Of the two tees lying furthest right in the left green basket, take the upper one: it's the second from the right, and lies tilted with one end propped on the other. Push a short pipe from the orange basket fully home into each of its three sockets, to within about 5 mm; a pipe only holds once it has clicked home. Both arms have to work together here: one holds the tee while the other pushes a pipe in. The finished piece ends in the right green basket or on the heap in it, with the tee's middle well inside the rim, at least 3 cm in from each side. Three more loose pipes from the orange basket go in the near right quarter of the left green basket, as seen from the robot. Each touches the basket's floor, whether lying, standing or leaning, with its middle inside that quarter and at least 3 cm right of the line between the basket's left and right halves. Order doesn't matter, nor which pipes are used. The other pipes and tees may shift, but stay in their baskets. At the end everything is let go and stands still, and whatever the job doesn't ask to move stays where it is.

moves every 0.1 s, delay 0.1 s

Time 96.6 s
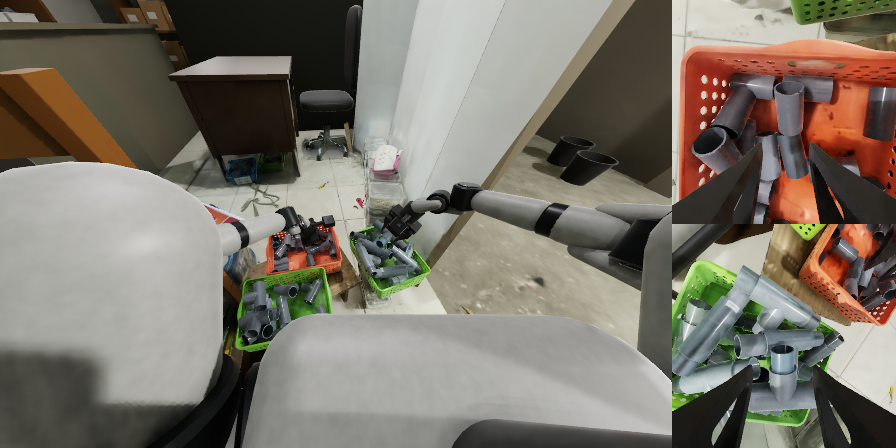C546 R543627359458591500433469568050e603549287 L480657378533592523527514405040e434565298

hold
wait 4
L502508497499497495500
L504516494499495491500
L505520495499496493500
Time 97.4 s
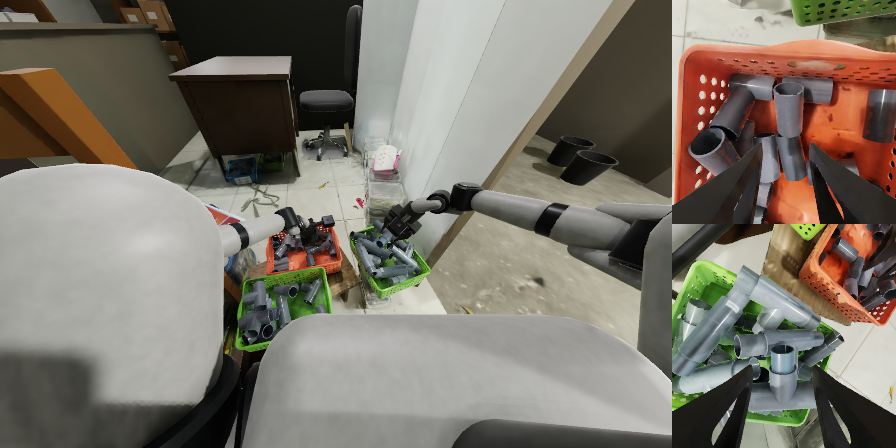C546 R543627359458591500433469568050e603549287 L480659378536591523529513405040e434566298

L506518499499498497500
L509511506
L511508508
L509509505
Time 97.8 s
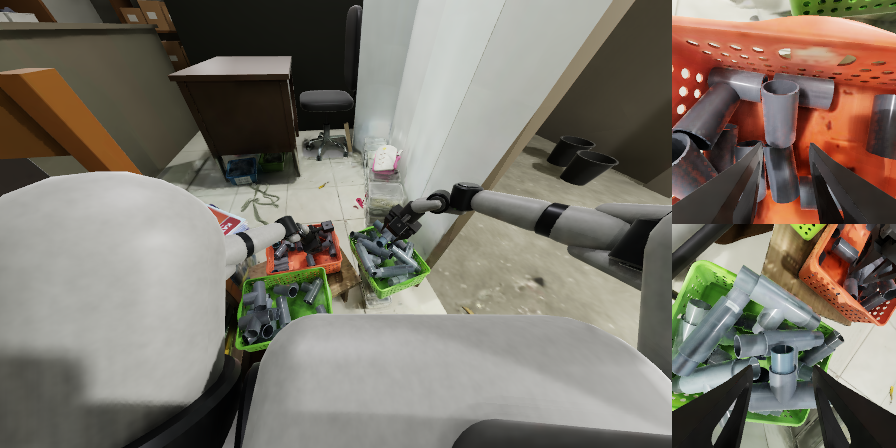C546 R543627359458591500433469568050e603549287 L482666377539589523533510406040e437571298

L508511502
L508509502
L508508503
L507507504
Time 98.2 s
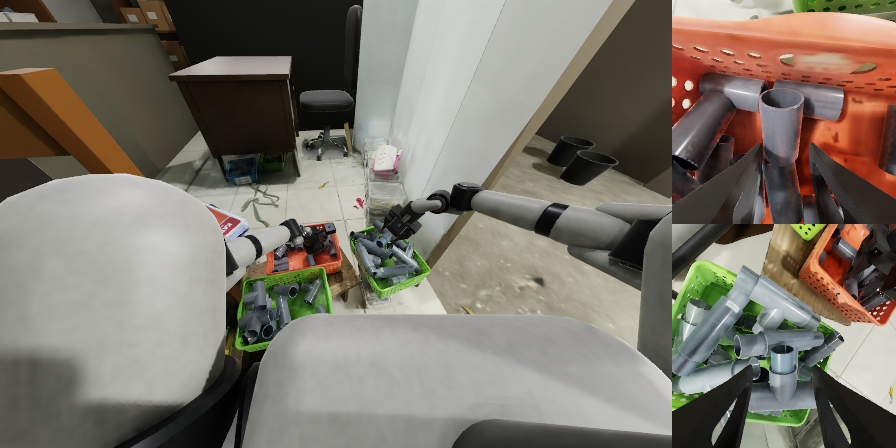C546 R543627359458591500433469568050e603549287 L484670379538589523533510406040e441574299

L505506504
L504504504
L504502503
L504500502501501500461
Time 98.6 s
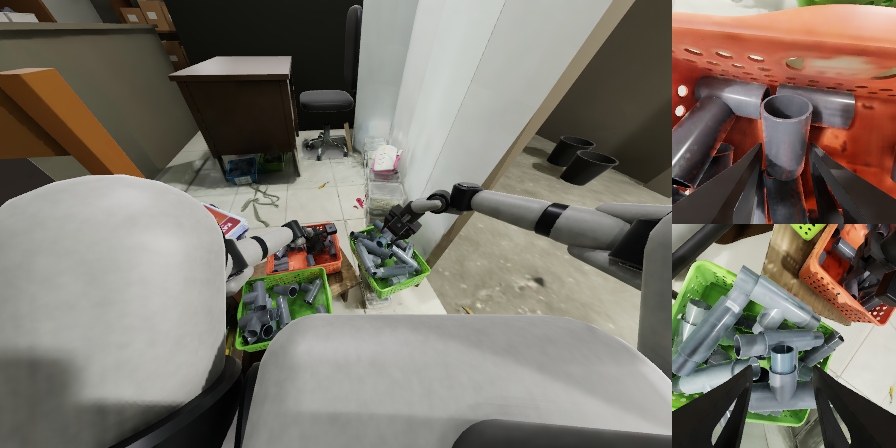C546 R543627359458591500433469568050e603549287 L485672380539589523533510406040e444575300

L503500501501501500461
L502500501500500500472
L502500501500500499472
L502500500500500499472
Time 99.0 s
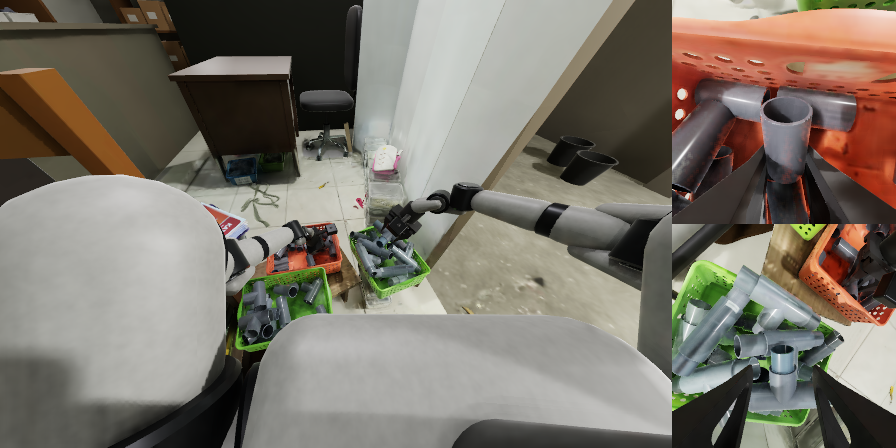C546 R543627359458591500433469568050e603549287 L485672380539589523532510406029e444575300

L500476499
L498453497
L489445495501500501490
L480452491500500503490
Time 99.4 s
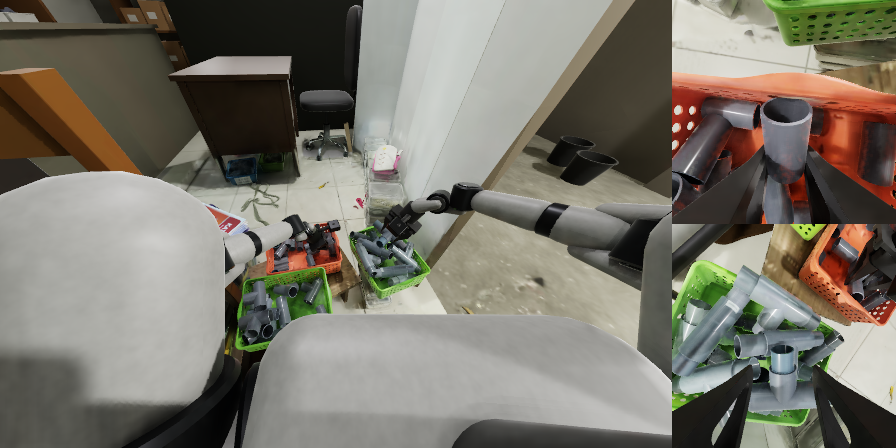C546 R543627359458591500433469568050e603549287 L488661378541589521530508405029e438571299

L481474476497503504490
L487490466495506503490
L489496464494506503490
L489497464494505503490
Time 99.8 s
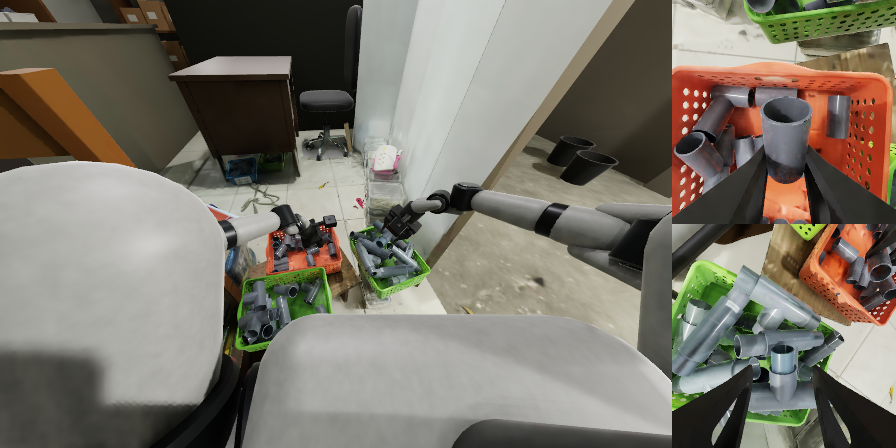C546 R543627359458591500433469568050e603549287 L483651368539591516524507403029e427560295

L490494467495505503490
L491495464494506503490
L492497476496503502490
L492497477496503502490
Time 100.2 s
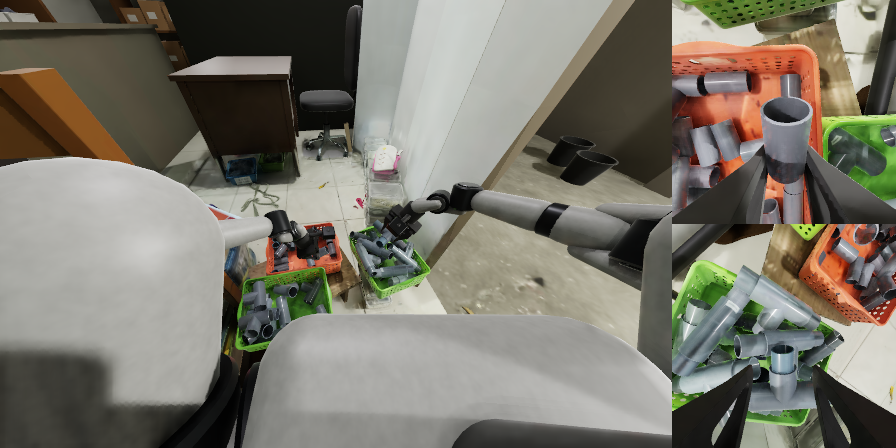C546 R543627359458591500433469568050e603549287 L481650354537593506515501401029e422555291

L492497470495505502490
L491497463494506503490
L492497477497503502490
L492496479497503502490
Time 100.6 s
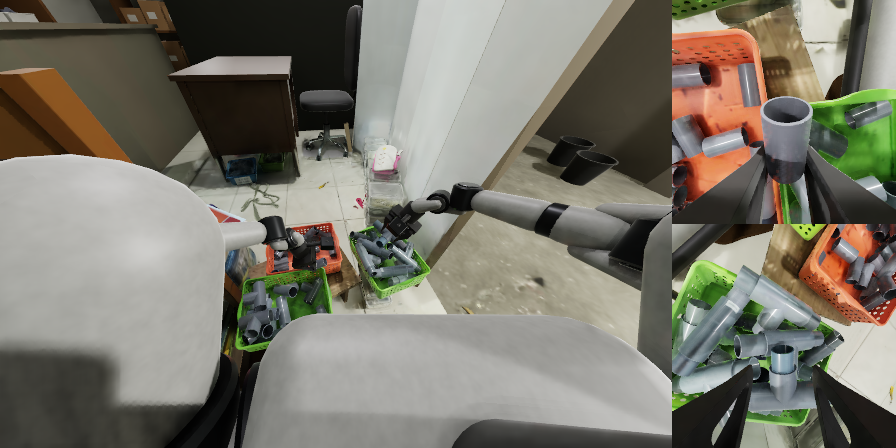C546 R543627359458591500433469568050e603549287 L479650342535594497508494400029e418550288

L492497471496505503490
L491497463494507503490
L492498477496504503490
L491496480498504503490
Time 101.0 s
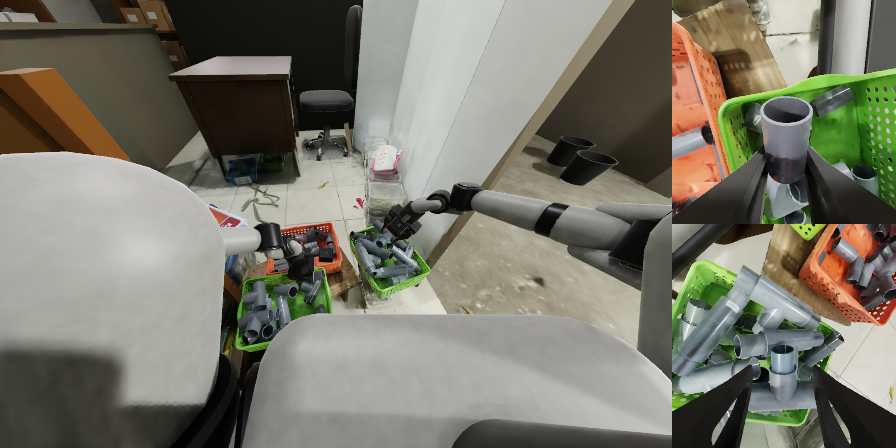C546 R543627359458591500433469568050e603549287 L478649330532594489500488401029e416546285

L492496471497506503490
L491497462494506503490
L492498477496503502490
L493497479497504502490
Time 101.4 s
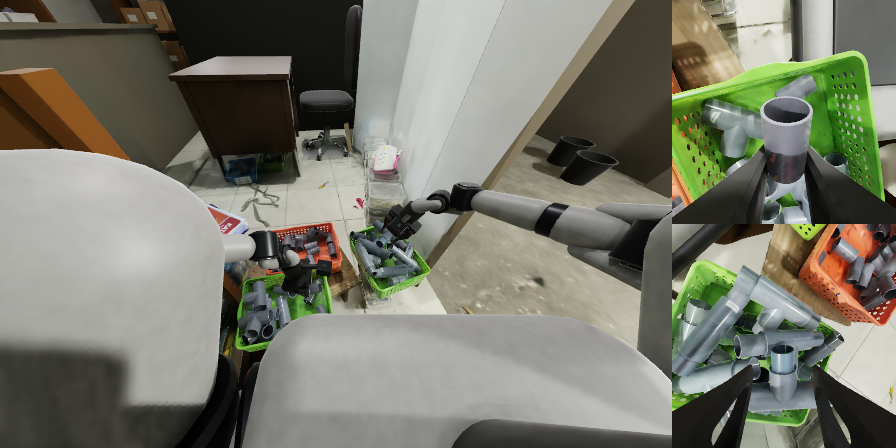C546 R543627359458591500433469568050e603549287 L476649318528594481493482402029e414543282

L492497471496506503490
L492498462495507503490
L494498480497504502490
L494509486498502502490
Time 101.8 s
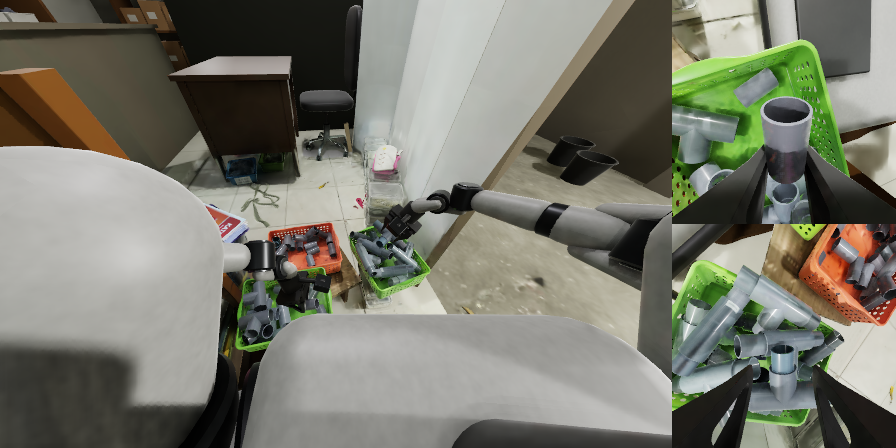C546 R543627359458591500433469568050e603549287 L474648306524593473486476404029e413540279

L495518484498503502490
L496518483498503501490
L500519490
L500519500
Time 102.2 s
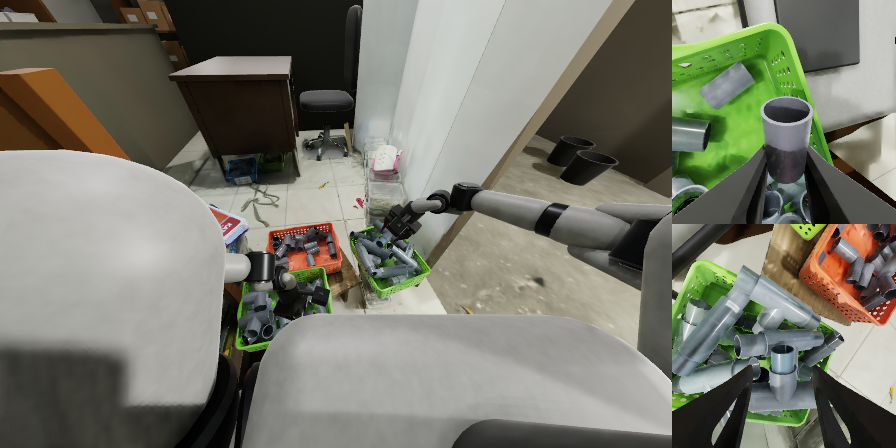C546 R543627359458591500433469568050e603549287 L472654301521593469482473405029e413543279

L501518500
L502514502
L501510505
L500509504
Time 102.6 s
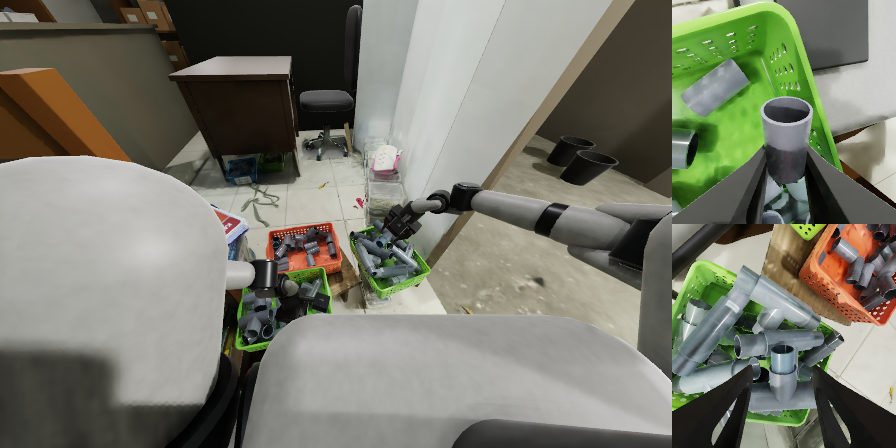C546 R543627359458591500433469568050e603549287 L472660299520593469482472406029e414547280

L501507503
L501506503
L501505504
L500506505
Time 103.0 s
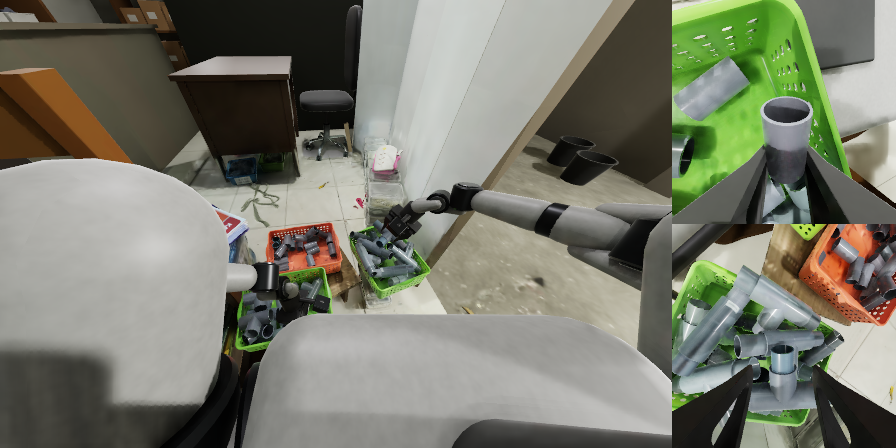C546 R543627359458591500433469568050e603549287 L472663299520593469482472406029e415549281

L500506505
L500504504
L500502503
L500500504
